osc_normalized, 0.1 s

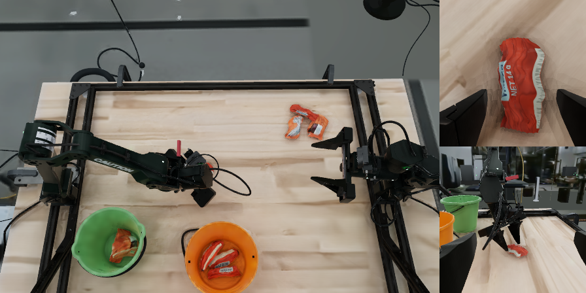R 24 -217 205, 10 99 1, 99 -10 3, 80. L 50 82 26, 34 -35 -87, -73 -68 -1, 55. Camera -288 21 1040, 39 0 -92, -1 -100 0

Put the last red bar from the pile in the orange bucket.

[0.000, 0.000, 0.000, 0.000, 0.000, 0.000, -1.00, 0.003, -0.003, -0.014, 0.000, 0.000, 0.000, -0.38]
